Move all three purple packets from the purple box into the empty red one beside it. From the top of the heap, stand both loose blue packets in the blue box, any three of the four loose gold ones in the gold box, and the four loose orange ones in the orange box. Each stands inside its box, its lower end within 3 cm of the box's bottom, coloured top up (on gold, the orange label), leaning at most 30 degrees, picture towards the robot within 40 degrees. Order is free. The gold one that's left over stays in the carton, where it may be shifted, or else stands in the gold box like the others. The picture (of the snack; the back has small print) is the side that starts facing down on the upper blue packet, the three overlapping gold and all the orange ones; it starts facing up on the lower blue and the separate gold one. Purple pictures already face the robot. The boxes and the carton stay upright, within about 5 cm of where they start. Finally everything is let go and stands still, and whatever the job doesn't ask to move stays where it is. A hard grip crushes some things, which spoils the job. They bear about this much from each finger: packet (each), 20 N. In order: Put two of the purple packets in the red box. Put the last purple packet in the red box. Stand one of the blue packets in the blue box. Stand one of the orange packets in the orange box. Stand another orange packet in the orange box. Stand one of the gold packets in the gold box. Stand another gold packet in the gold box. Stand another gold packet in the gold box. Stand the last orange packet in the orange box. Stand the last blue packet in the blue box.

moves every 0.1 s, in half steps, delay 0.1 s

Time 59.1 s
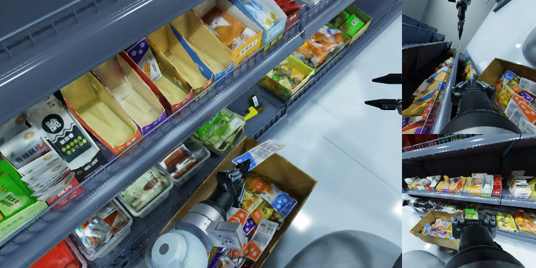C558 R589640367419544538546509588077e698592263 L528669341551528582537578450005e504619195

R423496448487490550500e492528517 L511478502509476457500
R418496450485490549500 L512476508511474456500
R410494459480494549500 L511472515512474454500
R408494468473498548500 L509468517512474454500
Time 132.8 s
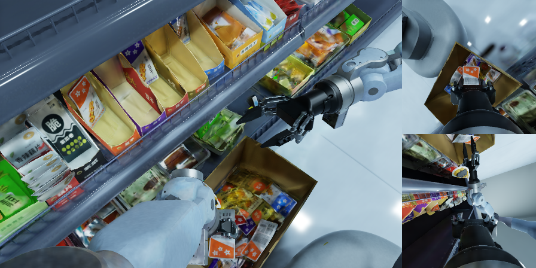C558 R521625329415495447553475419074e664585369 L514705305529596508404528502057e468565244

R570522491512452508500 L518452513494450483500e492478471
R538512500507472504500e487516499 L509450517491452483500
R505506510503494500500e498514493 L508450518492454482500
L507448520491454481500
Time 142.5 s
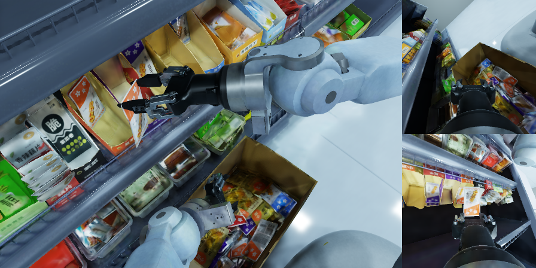C558 R461611342408533523472489405056e613606363 L522700337545568558528551419070e475592223

R477508501503506497500 L550576564494530533500
R502506513 L543580566494534533500e548540614
R502502504 L540584560493536534500e562542613
L522554536495518520500
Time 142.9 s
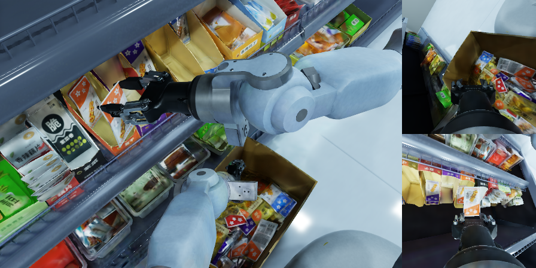C558 R455612342411534529467493406056e601607359 L532715350539580546496551414070e481599245

L509520511499504504500
L491510492
L500504494
L506502497
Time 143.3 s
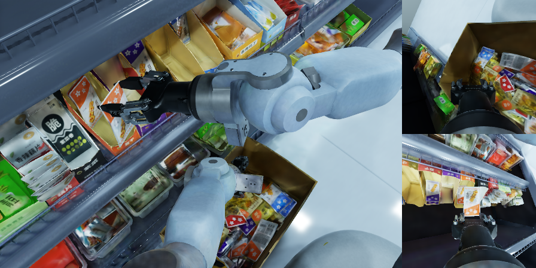C558 R455612342411534529466492406056e601607359 L533719354537582543489550414070e486602252

L506502497
L506502497
hold
hold
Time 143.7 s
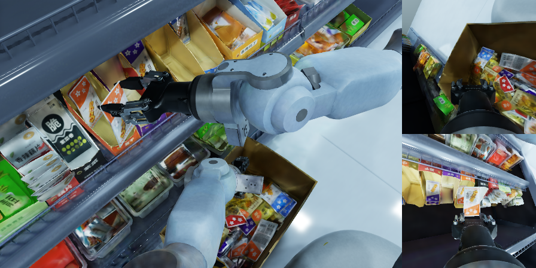C558 R455612342411534529466492406056e601607359 L534720353537582543489550414070e486602252

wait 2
L501504496499500501494
L501508493499498501494
L504508490500498500488
L504506493500500500488
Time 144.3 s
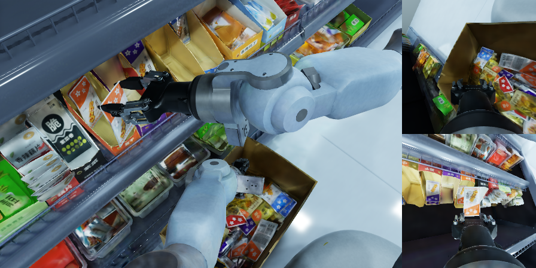C558 R455612342411534529466492406056e601607359 L534720353537583543489550414064e486602251

L501506493499498501488
L500508494499498501488
L504508490500498500488
L501506493500498500490
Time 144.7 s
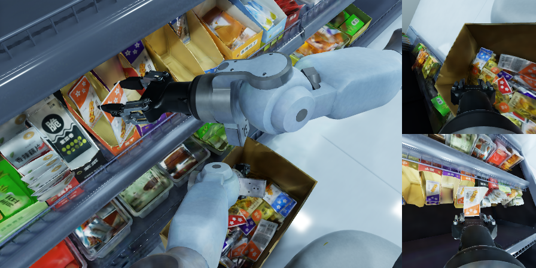C558 R455612342411534529466492406056e601607359 L535722351536583543490549414048e486603251

L500508492499498501494
L501508493
L504510490
L501506493
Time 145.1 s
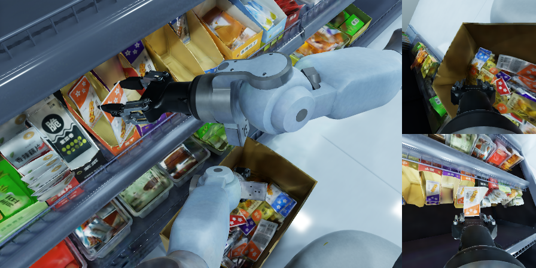C558 R455612342411534529466492406056e601607359 L535723350535583543491549413041e486604250

L500506494
L500508497
L501512496
L500512497
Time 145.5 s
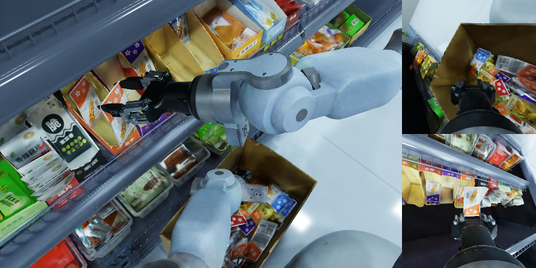C558 R455612342411534529466492406056e601607359 L536725349535583543491549413041e487604250

L503512500
L504510501
L506510503
L506508505e510514498
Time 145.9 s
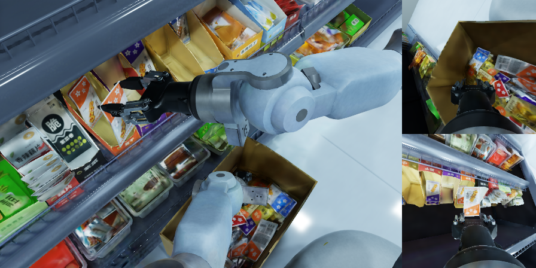C558 R455612342411534529466492406056e601607359 L536727349535583543491549413041e488606250

L505506507e510512498
L506504508
L505504510
L505502507
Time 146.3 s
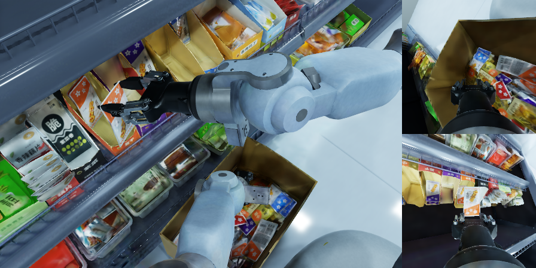C558 R455612342411534529466492406056e601607359 L538728350535583543491549413041e490607250

L505502507
L505504510
L505502510
L505502507
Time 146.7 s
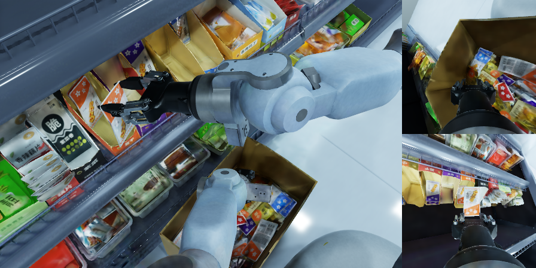C558 R455612342411534529466492406056e601607359 L539728351535583543491549413041e491608252

L505502510
L505502510
L500500500
L500500500
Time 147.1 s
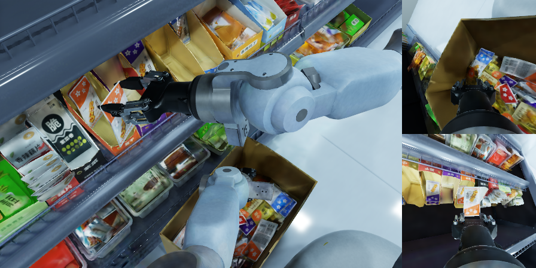C558 R455612342411534529466492406056e601607359 L540729352535583543491549413041e492608253

hold
hold
hold
L496500502
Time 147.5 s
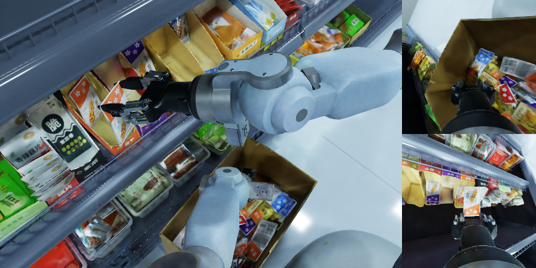C558 R455612342411534529466492406056e601607359 L540729352535583543491549413041e492609253

L494502500500498503500
L494506497
L500510494
L501508496
L500510494
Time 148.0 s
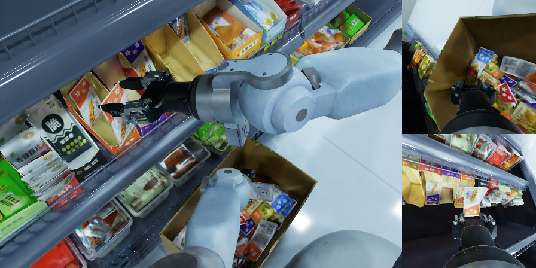C558 R455612342411534529466492406056e601607359 L539730352534583544491549413041e492609253

L503510497
L501508496
L503508497
L503508500
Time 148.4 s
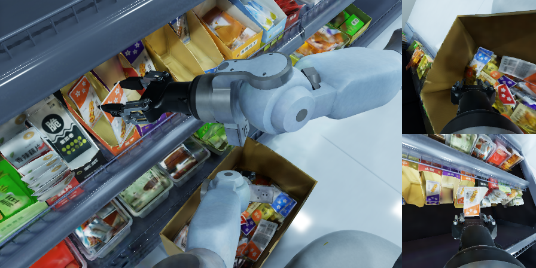C558 R455612342411534529466492406056e601607359 L540731351534584544491549413041e493610253

L506508503
L507504507e511512499
L506502508e511512499
L508502510
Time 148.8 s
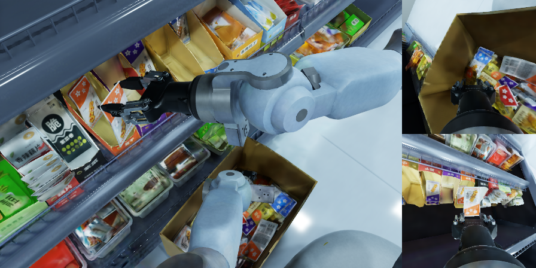C558 R455612342411534529466492406056e601607359 L541732352534584544491549413041e494611253

L506502508
L508500510
L500500500
L500500500
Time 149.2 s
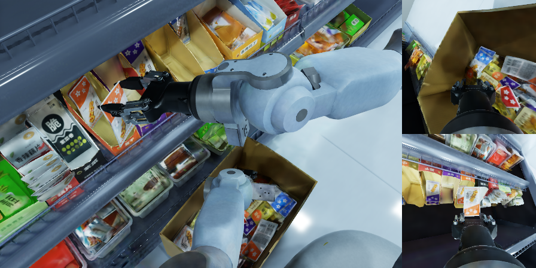C558 R455612342411534529466492406056e601607359 L541733353533584543491548413041e496612254

hold
hold
hold
R480500519493486502500 L499492501507500501500
R461502537485470505500 L496484504516498504500
